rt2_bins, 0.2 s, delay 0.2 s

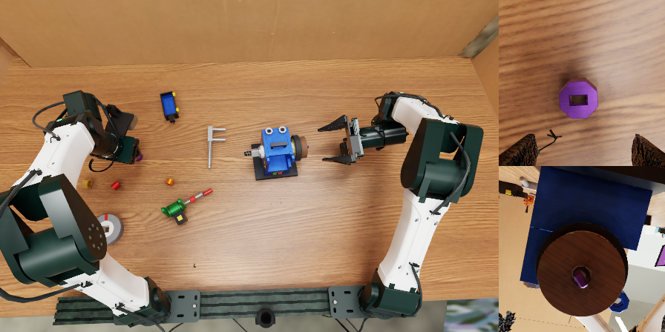R 387 -175 103, -3 96 -26, -97 -9 -22, 72. L 391 359 72, 26 -5 -96, -21 -98 -1, 46. Camera 62 39 785, 37 -2 -93, -3 -100 1

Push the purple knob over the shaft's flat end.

0 128 128 128 128 128 128 48 128 128 128 128 128 128 121
